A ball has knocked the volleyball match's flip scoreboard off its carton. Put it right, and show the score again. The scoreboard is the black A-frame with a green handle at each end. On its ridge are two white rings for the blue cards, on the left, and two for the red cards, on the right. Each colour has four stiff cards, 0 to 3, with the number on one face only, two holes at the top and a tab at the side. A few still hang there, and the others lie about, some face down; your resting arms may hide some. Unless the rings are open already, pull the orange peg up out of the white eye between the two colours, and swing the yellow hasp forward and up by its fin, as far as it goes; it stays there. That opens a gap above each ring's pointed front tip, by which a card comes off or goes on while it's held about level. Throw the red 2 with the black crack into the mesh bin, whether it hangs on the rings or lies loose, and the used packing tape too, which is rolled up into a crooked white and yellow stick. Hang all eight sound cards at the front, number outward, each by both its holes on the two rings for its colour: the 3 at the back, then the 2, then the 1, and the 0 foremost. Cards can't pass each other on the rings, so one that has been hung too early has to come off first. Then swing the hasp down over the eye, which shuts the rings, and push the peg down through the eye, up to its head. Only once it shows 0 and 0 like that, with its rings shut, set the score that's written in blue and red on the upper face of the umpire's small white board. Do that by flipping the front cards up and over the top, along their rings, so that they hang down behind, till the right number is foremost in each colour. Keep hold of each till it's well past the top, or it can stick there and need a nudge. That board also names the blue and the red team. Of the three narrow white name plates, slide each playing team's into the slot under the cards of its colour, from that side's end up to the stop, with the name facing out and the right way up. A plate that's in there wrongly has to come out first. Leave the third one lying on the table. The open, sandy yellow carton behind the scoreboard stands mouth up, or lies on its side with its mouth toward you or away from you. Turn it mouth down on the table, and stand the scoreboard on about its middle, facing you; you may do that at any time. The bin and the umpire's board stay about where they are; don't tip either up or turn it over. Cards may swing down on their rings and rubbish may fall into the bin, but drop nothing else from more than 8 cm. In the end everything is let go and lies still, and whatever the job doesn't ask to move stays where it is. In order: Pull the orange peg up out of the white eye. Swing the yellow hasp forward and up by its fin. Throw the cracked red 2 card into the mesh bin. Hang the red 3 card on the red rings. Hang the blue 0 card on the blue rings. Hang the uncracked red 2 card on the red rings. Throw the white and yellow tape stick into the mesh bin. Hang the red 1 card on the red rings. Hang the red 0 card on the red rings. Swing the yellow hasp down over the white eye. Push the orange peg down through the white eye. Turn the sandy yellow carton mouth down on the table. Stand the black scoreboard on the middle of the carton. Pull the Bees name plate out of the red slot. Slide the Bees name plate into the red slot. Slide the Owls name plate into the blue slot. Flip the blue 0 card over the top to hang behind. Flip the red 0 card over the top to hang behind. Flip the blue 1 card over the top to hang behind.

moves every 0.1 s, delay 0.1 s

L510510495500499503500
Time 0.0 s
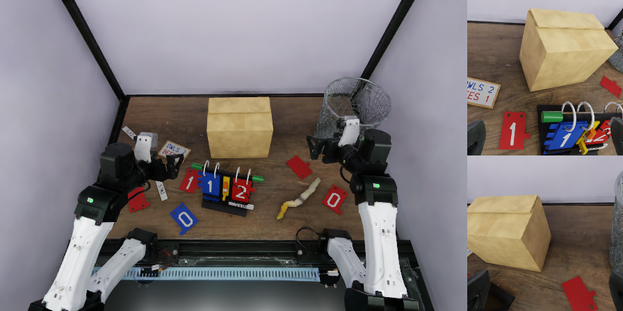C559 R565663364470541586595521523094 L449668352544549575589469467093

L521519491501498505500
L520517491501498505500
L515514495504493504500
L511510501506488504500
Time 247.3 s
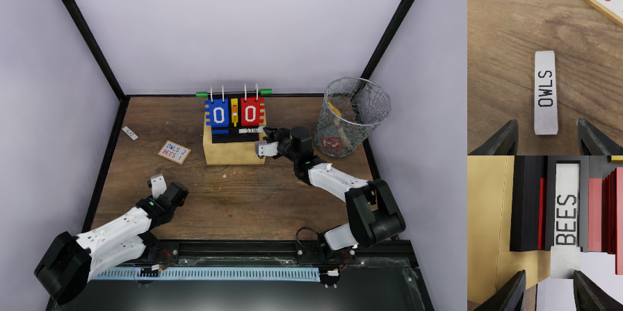C559 R526697393446532578497407536036 L428733347471571564592502539043

R494490506502500502500
R496491504502500502500
R497492502
R498494501
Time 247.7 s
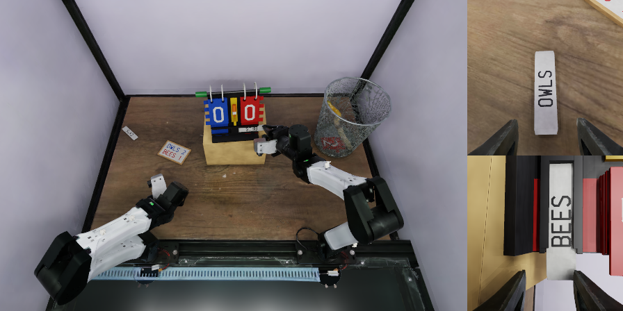C559 R525696394447531579498407536036 L428733347471571564592502539043

R499495501
R500498500
R502503498
R502505498
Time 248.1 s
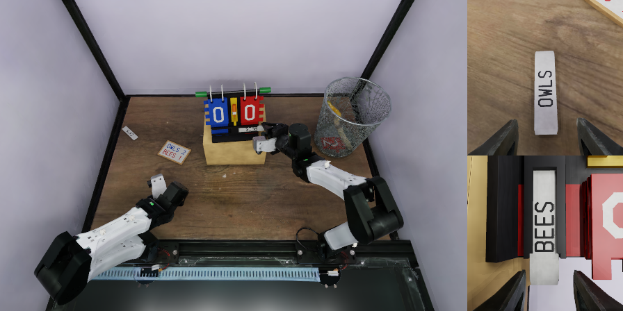C559 R524694395446528579499406533036 L428733347471571564592502539043

R502505498
R502505498
R502505498
R502505498
R501505498
R501504498
R500504498
R501503498
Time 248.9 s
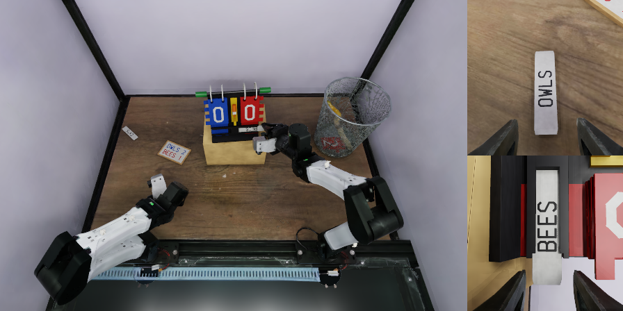C559 R524694395446529579499406534036 L428733347471571564592502539043

R500502498
R500501498
R500501498
R501501500
R501501502501499500500
R500500504
R499500505501497500500
R499500506
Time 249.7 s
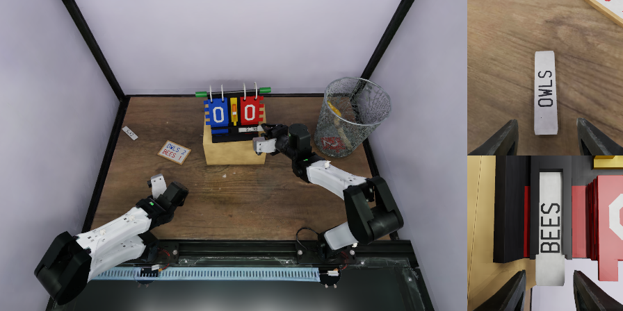C559 R524695394445530578499406535036 L428733347471571564592502539043

R500500506
R500498506
R501496506
R501497507
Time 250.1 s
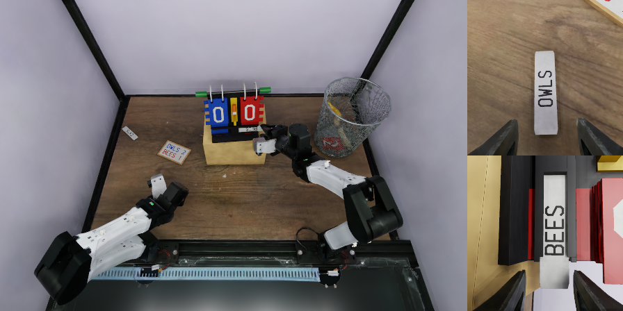C559 R524696394444530577498407536036 L428733347471571564592502539043

R501496507
R501496506
R500494505
R500494504
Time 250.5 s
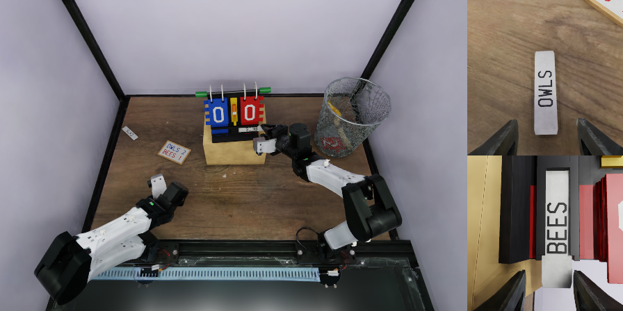C559 R524696395444531577498407536036 L428733347471571564592502539043

R500494503
R500495502
R500497501
hold
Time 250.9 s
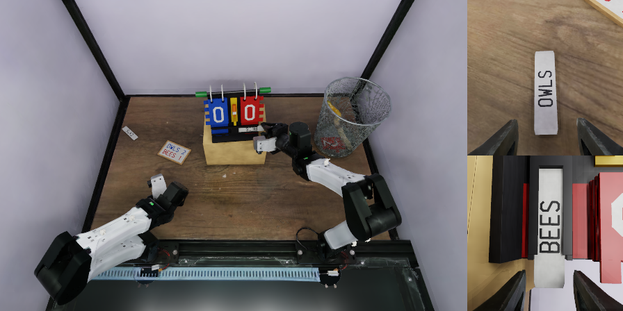C559 R524695396444529578498406534036 L428733347471571564592502539043

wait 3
R501500501
hold
R501500501
hold
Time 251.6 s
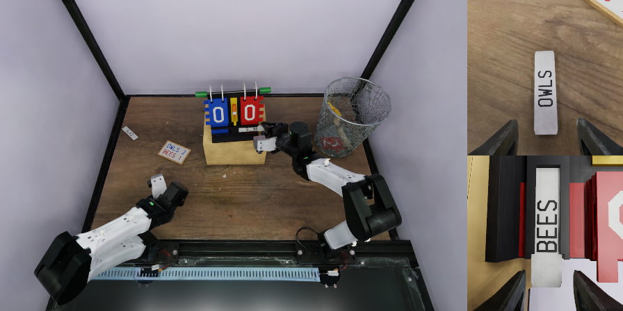C559 R524694396444529578498406534036 L428733347471571564592502539043

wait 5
R501500500501500500495
R501500500501500500495
R500500500500500500495
R500502500500500500495
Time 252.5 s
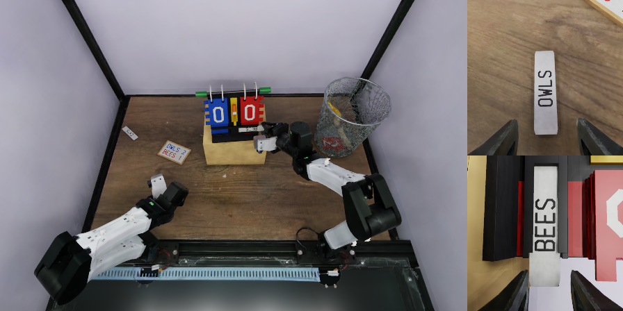C559 R525694396444528578498406533032 L428733347471571564592502539043

R500502499499500500495
R500501499500500500495
R500500499500500500495
R500500499500500500495
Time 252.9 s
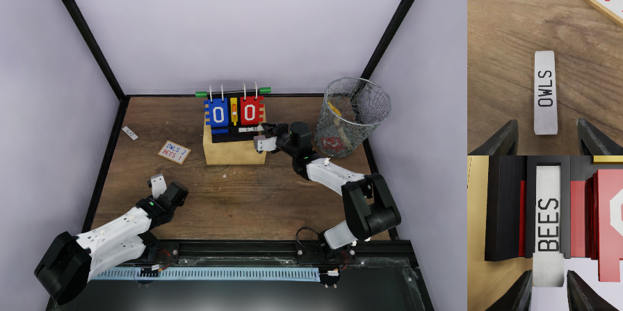C559 R525695396444529578498406534025 L428733347471571564592502539043

R500499500500500500495
R500499500500500500495
R500499500501500500495
R503499500501500500508
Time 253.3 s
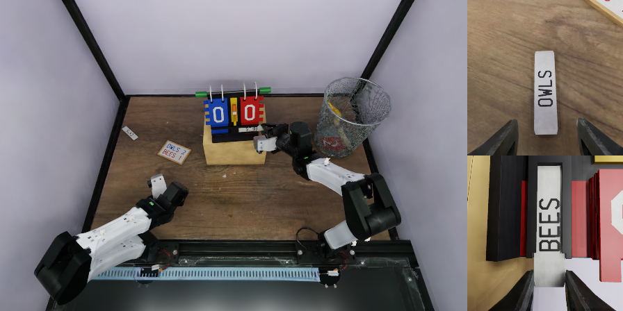C559 R525695396444529578498406534024 L428733347471571564592502539043

R506499500
R510499500
R514499501
R513499501
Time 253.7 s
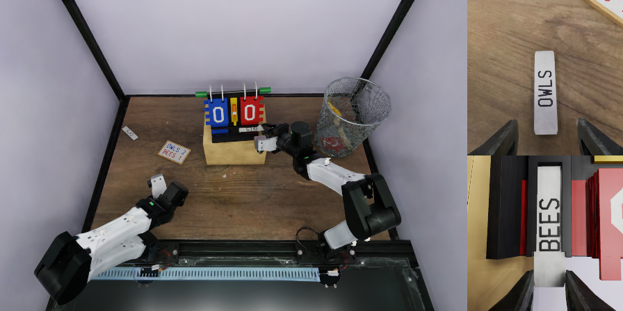C559 R525695396443529577498406534024 L428733347471571564592502539043

R514499500
R514499500
R516499500
R514499500
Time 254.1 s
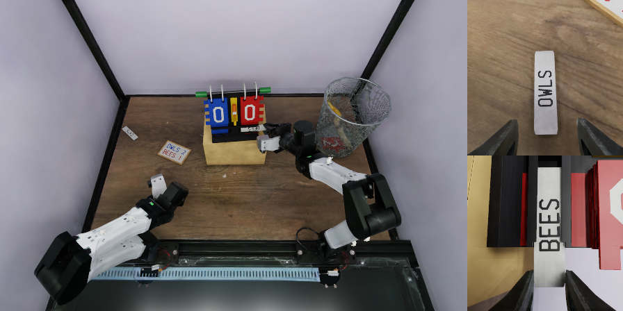C559 R527695397441529576498406534024 L428733347471571564592502539043

R515499500
R516499500500503499500
R515499499500503499500
R513499499500503499500
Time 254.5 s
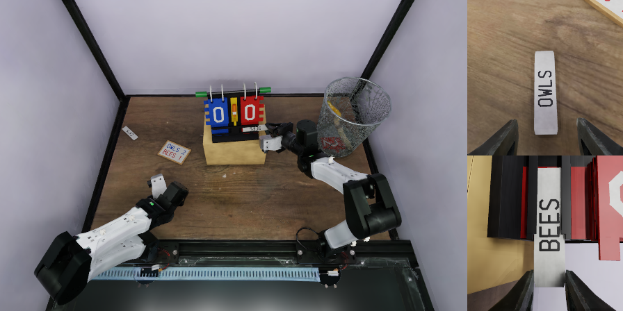C559 R529695397441529575498406534024 L428733347471571564592502539043

R511499499500504499500
R509499499501504500500
R509499499500504500500
R509499499500504500500
